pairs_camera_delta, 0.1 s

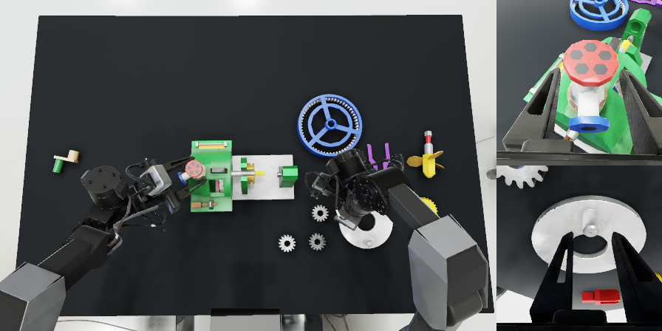R 251 103 794, 15 23 96, 55 -83 11, 30. L -111 12 679, 81 -43 40, 51 85 -12, 46. Camera 853, 0 -14 -99

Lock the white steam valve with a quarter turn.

R: position x=+0 y=+0 z=+0 rotation rx=-0.1 ry=+0.0 rz=+0.1 grip=-1 | L: position x=+0 y=-1 z=+0 rotation rx=-0.1 ry=+0.4 rz=+0.3 grip=-44
